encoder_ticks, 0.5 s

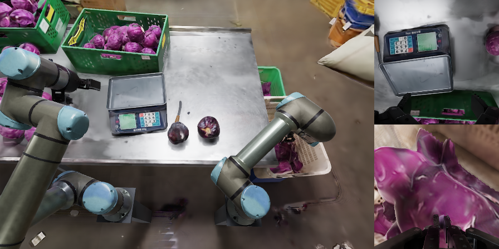R joints 42 -20 78 -136 -99 1, 494 -722 -308, -26 6 -96, 72 68 -15, 9. L joints 72 -127 111 -103 -83 -15, 373 359 423, 48 -2 -87, 2 100 -1, 88. Camera -118 -44 1032, 48 1 -87, 3 -100 0
2521,1824,2939,495,920,2059,9,2867,605,3313,875,1105,1881,88

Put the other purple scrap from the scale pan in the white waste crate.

2508,1884,2928,463,907,2117,0,2867,605,3313,875,1105,1881,88
